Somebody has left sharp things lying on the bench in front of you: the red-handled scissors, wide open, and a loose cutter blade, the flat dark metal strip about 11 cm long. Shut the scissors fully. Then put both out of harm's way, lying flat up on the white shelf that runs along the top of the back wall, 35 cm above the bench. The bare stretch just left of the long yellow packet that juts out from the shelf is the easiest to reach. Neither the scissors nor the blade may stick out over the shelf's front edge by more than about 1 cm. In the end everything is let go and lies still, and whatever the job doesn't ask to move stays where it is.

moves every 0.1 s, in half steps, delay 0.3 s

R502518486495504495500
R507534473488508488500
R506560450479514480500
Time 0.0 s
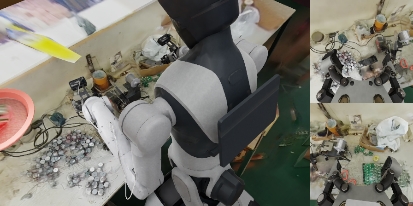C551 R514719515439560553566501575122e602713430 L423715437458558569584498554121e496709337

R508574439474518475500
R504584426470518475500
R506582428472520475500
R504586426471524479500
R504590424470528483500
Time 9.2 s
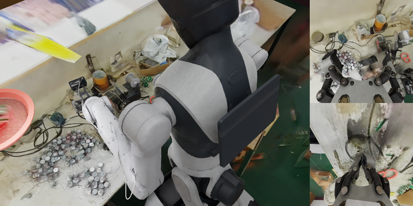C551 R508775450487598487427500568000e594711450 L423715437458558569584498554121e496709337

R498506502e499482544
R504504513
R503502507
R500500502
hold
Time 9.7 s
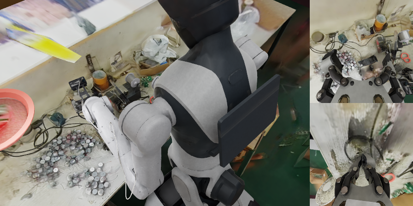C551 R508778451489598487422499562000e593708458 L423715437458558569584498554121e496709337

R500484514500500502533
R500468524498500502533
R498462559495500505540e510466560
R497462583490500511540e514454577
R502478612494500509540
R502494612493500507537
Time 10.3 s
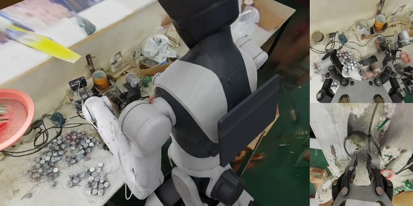C551 R508774453488598484422500562033e593706462 L423715437458558569584498554121e496709337

R502504596493502505536e499444567
R504508588497502504524
R507514570500500502511
R505516554
R504512535
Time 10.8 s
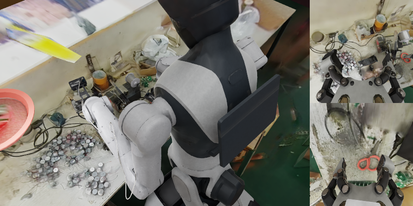C551 R507771475479594474421500562100e595695477 L423715437458558569584498554121e496709337

R502508525
R500504512
R501502504e496488510
Re499490508
R501500504
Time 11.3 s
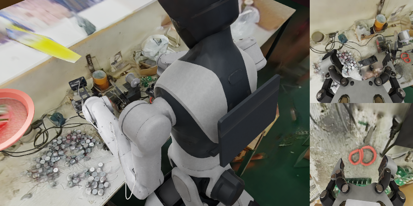C551 R507774485479594474421499562106e592688484 L423715437458558569584498554121e496709337

hold
hold
hold
hold
R500506498
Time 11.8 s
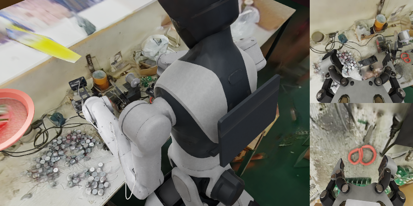C551 R507774485479594474421499562106e592687485 L423715437458558569584498554121e496709337

R502512498
R503510496
R503512494e491480515
R501516496e489476518
R505512509
R501512506
R498514500
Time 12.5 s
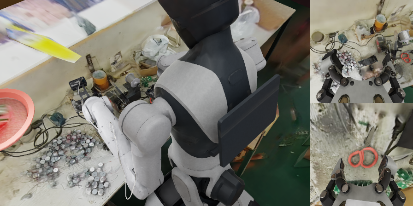C551 R507777484478594474421499562106e591685486 L423715437458558569584498554121e496709337

R498512498e488484512
R501512496e488478514
R501506504
R500506502
R500500500
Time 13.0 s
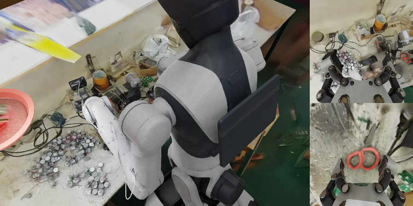C551 R507780484479594474421499562106e589683488 L423715437458558569584498554121e496709337

hold
hold
hold
R500498500500500500460
R500496500500500500460
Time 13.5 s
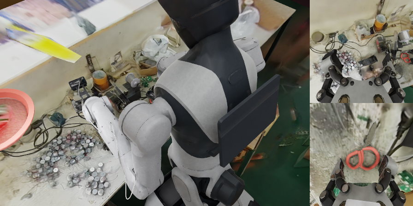C551 R507780485479594475421499562108e588682488 L423715437458558569584498554121e496709337

R502500502500500500460
R502500502500500500460e497492506
R502500502500500500460e497492506
R504502501500500500460
R502502500
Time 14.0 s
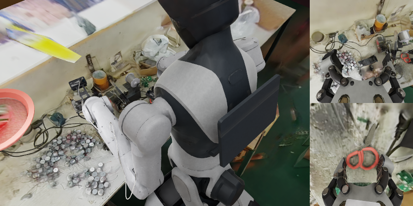C551 R507779484479594474421499561093e588681489 L423715437458558569584498554121e496709337

hold
hold
R504500499500508498490
R505498497500516498490
R506498489500530500490
R507498483500542502490
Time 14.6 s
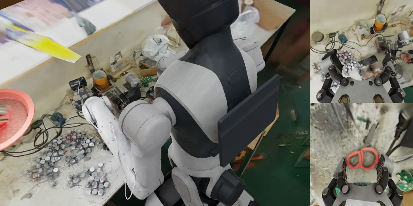C551 R507779485478594475422499563093e588681489 L423715437458558569584498554121e496709337

R512498476498550502490
R512498476498556502490
R512500476496558499490
R512500476496560499490
R510500477498560502490
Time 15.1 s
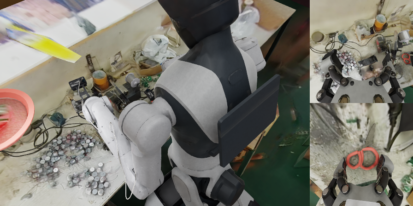C551 R509779483471595486450498587093e596682488 L423715437458558569584498554121e496709337

R510500475498558502490
R508500477498558502490
R506500477498558502490
R504500476498558502490
R502500474496558501490
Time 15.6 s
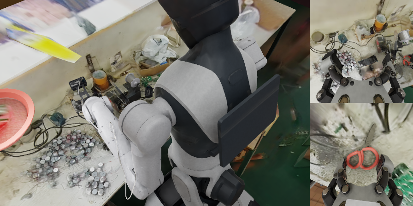C551 R511779480467594505506497600093e603687483 L423715437458558569584498554121e496709337

R500500476496558501490
R497500479498558502490e492548450
R497500481498558502490e490552440
R498502477495560503490
R497500481497560504490
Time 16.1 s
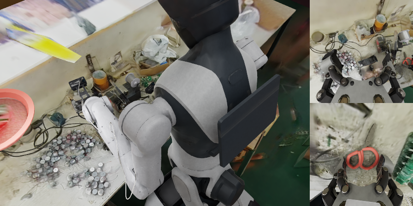C551 R514779479475594522559497581093e603695474 L423715437458558569584498554121e496709337

R503508472491566503490
R503512468489566502490e436550301
R499508469489560504490e419520327
R494506475491548505490
R491504480493542505490
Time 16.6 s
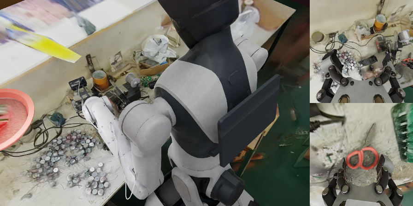C551 R514778479490593535592495539093e598712442 L423715437458558569584498554121e496709337

R494502489497530504490e434484422
R492502487495520503490e455486452
R496502489496510501490
R496500497
hold
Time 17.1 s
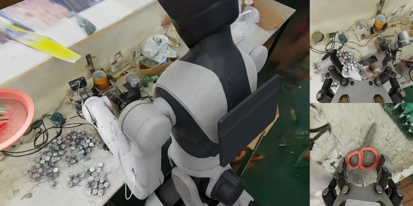C551 R514779476501594535600498503093e582712414 L423715437458558569584498554121e496709337

hold
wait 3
R498500500500500500517
R498498500500500500517
R498490500500500500514
R498480502
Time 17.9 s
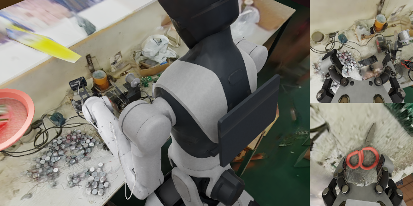C551 R514779476501594534600498501094e580712412 L423715437458558569584498554121e496709337

R495462495502486502500
R494450487500474502500
R495460479500456500494
R490474472500440498494e535500485
R493484468500436498489e534498489
